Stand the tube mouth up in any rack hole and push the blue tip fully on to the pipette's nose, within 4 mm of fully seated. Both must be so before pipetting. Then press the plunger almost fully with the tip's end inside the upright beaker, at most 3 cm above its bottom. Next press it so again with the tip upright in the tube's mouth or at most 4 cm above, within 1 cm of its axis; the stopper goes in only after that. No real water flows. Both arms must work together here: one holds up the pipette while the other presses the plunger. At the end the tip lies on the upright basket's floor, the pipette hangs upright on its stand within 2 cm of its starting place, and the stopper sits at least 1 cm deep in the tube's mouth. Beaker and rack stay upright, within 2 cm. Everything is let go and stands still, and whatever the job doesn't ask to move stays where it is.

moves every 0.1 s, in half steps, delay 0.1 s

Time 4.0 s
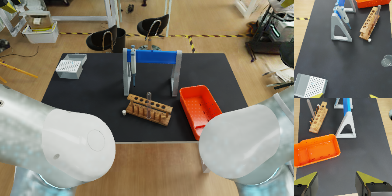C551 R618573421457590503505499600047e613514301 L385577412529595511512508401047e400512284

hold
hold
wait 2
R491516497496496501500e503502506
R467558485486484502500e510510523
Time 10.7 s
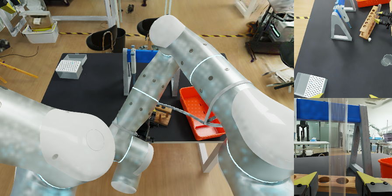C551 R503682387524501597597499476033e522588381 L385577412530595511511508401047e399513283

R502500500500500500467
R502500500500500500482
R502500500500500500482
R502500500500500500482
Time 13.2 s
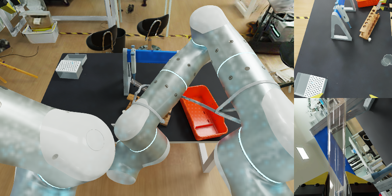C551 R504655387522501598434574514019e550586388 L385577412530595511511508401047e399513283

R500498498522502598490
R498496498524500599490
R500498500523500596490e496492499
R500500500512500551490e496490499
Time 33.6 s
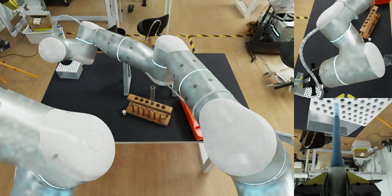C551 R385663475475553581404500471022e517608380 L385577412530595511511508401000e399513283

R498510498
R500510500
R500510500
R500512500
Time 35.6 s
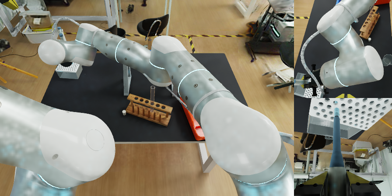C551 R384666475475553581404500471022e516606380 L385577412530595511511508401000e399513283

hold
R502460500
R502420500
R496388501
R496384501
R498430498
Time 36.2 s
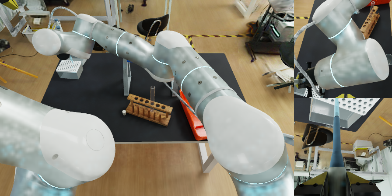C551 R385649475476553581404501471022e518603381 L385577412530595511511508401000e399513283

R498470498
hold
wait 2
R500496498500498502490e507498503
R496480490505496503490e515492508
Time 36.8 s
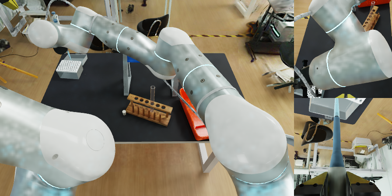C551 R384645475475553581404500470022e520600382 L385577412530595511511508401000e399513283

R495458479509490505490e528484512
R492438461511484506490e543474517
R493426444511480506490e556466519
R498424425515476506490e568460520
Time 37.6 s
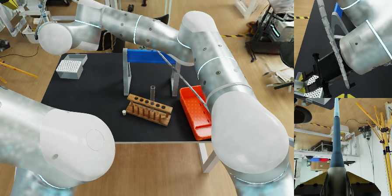C551 R384624446448538576417498444022e543587387 L385577412530595511511508401000e399513283

R563504338507466495490e604440502
R576516330503466493490e604440493
R589536324500468490490e601440488
R602548326496470490490e598442482
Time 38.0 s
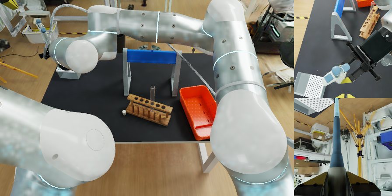C551 R397627414434539564431502427022e561576387 L385577412530595511511508401000e399513283

R610556327494472489490e594446477
R616562338492476487490e587452474
R610554349490478489490e577456474
R601546369490482489490e567462473
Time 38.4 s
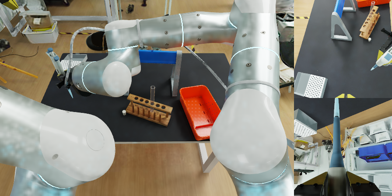C551 R418638382427548549445501416022e577567383 L385577412530595511511508401000e399513283

R586538393492486491490e555470475
R566528419493490495490e540478482
R542516449495494497490e526488488
R517504479e511494494
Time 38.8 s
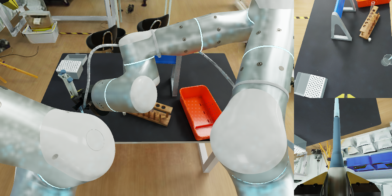C551 R431644366426553541451500413022e585563379 L385577412530595511511508401000e399513283

R503498495
hold
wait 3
R498524500e489506506
R500580500e466518516
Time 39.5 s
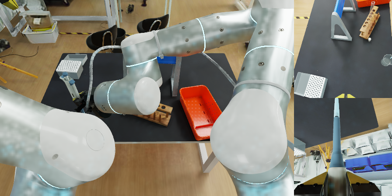C551 R432644366426553541451499413022e584563380 L385577412530595511511508401000e399513283

R503628495e447530525
R506618489500496498490e451530522
R504564489e473518510
R503522495
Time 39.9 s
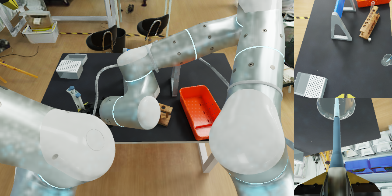C551 R432663365425552540453500412022e578566382 L385577412530595511511508401000e399513283

hold
hold
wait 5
L517522493491500495500e500500512
L560582472466496487500e503498544
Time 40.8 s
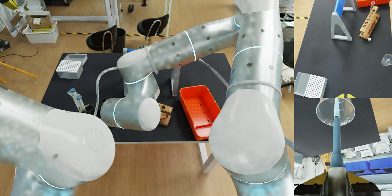C551 R432664365425552540453500412022e578567382 L386578412531595510512506401000e399513287

L612654438432492482500e508498586
L653700395406490481500e513502621
L667696356390490483500e522508638
L655662329385490488500e529516641
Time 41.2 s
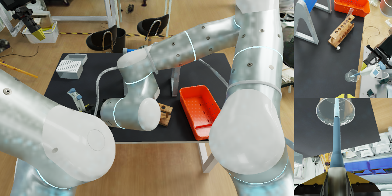C551 R432664365425552540453500412022e578567383 L412609392544581461519449416000e402514303

L627616334392492497500e531522631
L591574360411496502500e529522607
L553538413444498503500e521516570
L520518462476500502500e511508531
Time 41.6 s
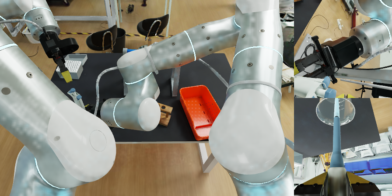C551 R432664365425552540453500412022e578567383 L432625365548544424522410462000e406517322

L503504491
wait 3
L500504500
L500506500
L500508500e462520488
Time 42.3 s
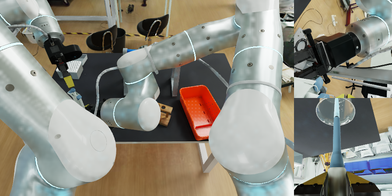C551 R432664365425552540453500412022e578567383 L432626364547542423522409464000e405518324

L500510500e453524485
L502508502
L501506504
L500508502
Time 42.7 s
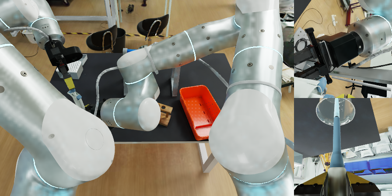C551 R432664365425552540453500412022e578567383 L432627364547542423522409464000e400521323

L500508500e479514493
L500510500e477516494
L502508502
L500506502
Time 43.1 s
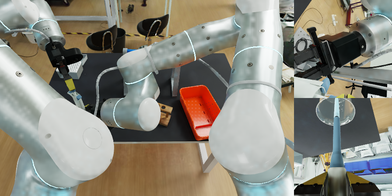C551 R432664365425552540453500412022e578567383 L432629363547542423522409464000e398523323

L500508502
L500510500
L500510500
L500512500
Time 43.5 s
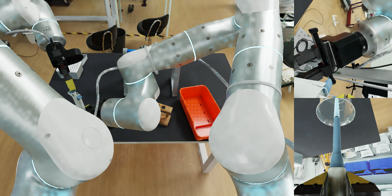C551 R433664365425553540452500412022e578567383 L432630364548542423522409464000e398523323

L500512500
L500512498
L500512498
L500512498
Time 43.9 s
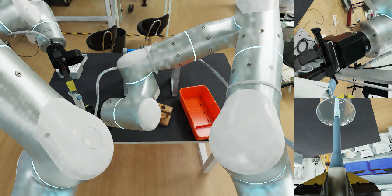C551 R433664365425553540452500412022e578567383 L432632364548542423522409464000e397524324

L500512498
L500512498
L500512498
L500510498
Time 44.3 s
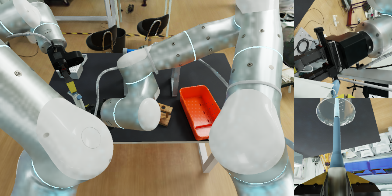C551 R433664365425553540452500412022e578567383 L432633364548542423522409464000e397524324

L500508498
L502506498
L502504498
L500500500
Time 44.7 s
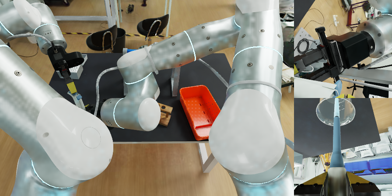C551 R432664365425552540452500412022e578567383 L432634364548542423522409464000e397524324

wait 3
L498460502
L495420505
L471416533
L450428555
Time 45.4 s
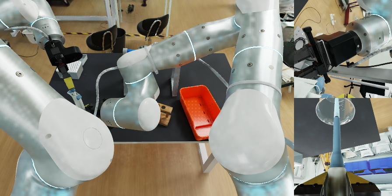C551 R432663365425552540453500412022e578567383 L430622364547540422521409466000e398523323

L440438566
L438442569e490522528
L436446569e489528534
L436446571
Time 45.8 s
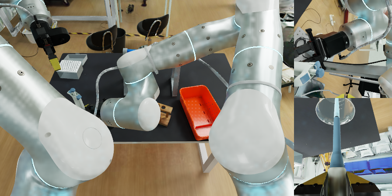C551 R432663365425552540453500412022e578567383 L419610375547540422521408466000e399524327

L459468549
L484492525
hold
hold
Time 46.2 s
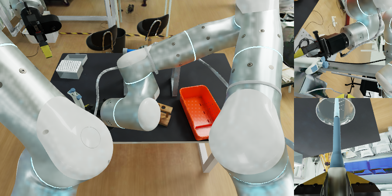C551 R432664365425552540453500412022e578566382 L414606381547542423522409464000e398527331

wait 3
R500460500
R500422500
R496394503
R497392505
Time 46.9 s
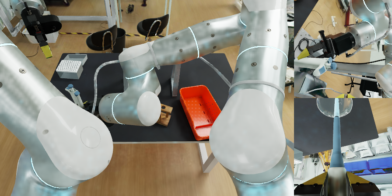C551 R433653364425554540453500412022e582564381 L414606381547542423522409464000e398527331

R499432504
R499472506
hold
hold
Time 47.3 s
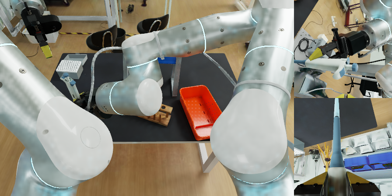C551 R432644365425552540453499412022e588561378 L414606381547542423522409464000e398527331

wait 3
R508492509502504500490e510496496
R526466534504512499490e538488482
R554428562505522503490e575478462
R587396589507534505490e614474437
R621384600509542505490e638478413
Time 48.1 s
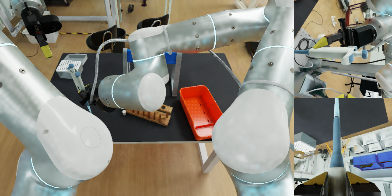C551 R442633376432551552440502420022e600559371 L414606381547542423522409464000e398527331

R649382598509546505490e655488390
R674396586507548505490e658502372
R689416569503550504490e653520356
R692440548498550502490e636534351
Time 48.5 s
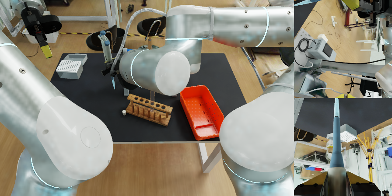C551 R474614392452549573417503444022e627559350 L414606381547542423522409464000e398527331

R679462528496546503490e613542356
R652482510496538503490e587542371
R618494501496530501490e560536395
R572500497496518501490e536524434
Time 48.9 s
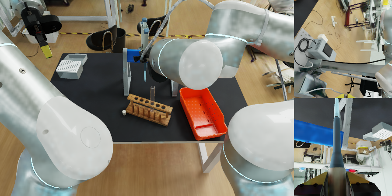C551 R504610396474552581405501469022e645566328 L414606381547542423522409464000e398527331

R530498499498506502490e515512469
R508498501
hold
hold
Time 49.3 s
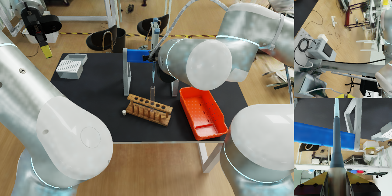C551 R508610395475552582404500471022e648568321 L414606381547542423522409464000e398527331

hold
L507500505502500502500e500498498
L527498516505500505500e501496496
L556494532509500509500e505492493
L588488545514500512500e509486492
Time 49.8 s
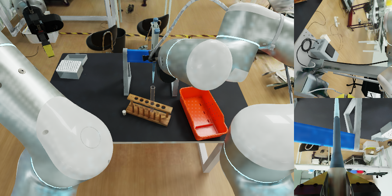C551 R508610395475552582404500471022e648568321 L418606385546547425527412462000e398526330

L618476552517498516500e513482490
L642462554521498515500e516478487
L664448551523498515500e518476485
L681436542525496514500e520474483
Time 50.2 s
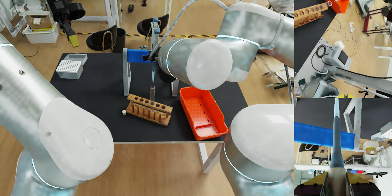C551 R508610395475552582404500471022e648568321 L443601397543562434541422453000e401523328

L693424528524494512500e519474481
L694416510524492512500e521472480
L689416490522492509500e521474480
L678418474519492507500e521474480
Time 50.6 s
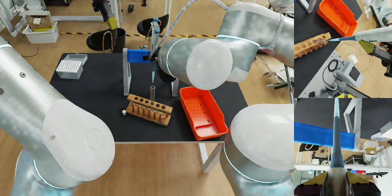C551 R508610395475552582404500471022e648568321 L479586403542576450554435446000e404518324

L656428463515494506500e520478485
L629440459513496504500e518482487
L597456462509496503500e515486490
L560474472e509490492
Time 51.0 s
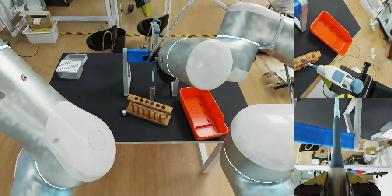C551 R508610395475552582404500471022e648568321 L505574397542581460560442445000e407515322

L526490486e506496497
L508500497
hold
hold
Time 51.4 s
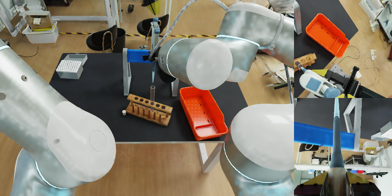C551 R508610395475552582404500471022e648568321 L508573396542582460560442444000e407515322

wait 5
L500502500
L500506500
L500508502e476522516
L500508502e471528521
L504504501
L502504502
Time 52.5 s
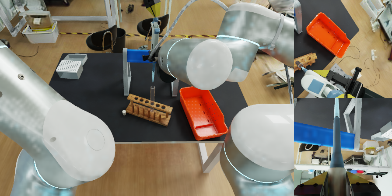C551 R508610395475552582404500471022e648568321 L508574396541582460560442445000e405517324

L500506502
L500506500e481518509
L498508500e480520511
L502506500
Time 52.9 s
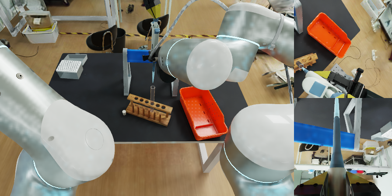C551 R508610395475552582404500471022e648568321 L508576396541582460560442445000e404519325

L502506500
L500506498
L498508498
L498510498
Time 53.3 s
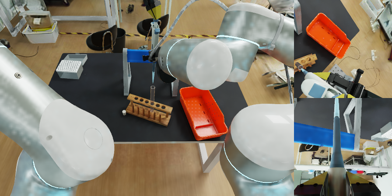C551 R508610395475552581404500471022e648568321 L508577396542582460560442444000e402520326

L498512498e487512506
L498512498e487514506
L500510498
L500510498
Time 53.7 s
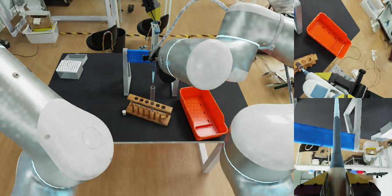C551 R508610395475552581404500471022e648568321 L508578396542582460560442444000e401522327

L500512498
L498512498
L498512498
L498512498
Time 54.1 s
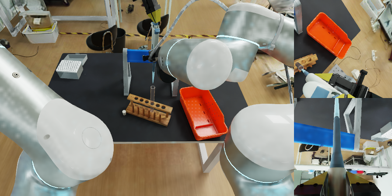C551 R508610395475552581404500471022e648568321 L508580396542582460560442444000e401522327

L498512498
L498508498
L498506498
L498506498
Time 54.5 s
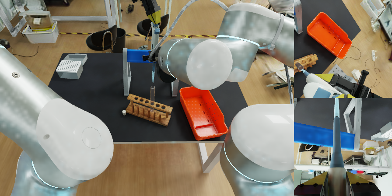C551 R508610395475552581404500471022e648568321 L508580396542582460560442445000e401522327

L498506498
L498506498
L498506498
L498506498
L498506498
L498472500
L500438500
L518424521
L531428540
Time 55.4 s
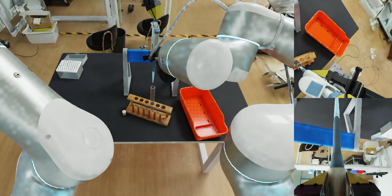C551 R508610395475552582404500471022e648568321 L509572396541581459560442445000e404521329

L543440552
L549446555e542512562
L532466537e521516545
L515484518
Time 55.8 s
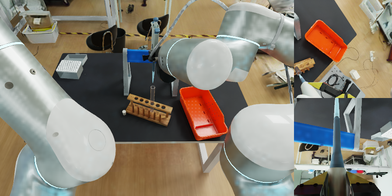C551 R508610395475552582404500471022e648568321 L517563405541582459560442445000e411520335

L501496504
hold
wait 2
R521508515500508500490e505510493
R577526551498526502490e520546473
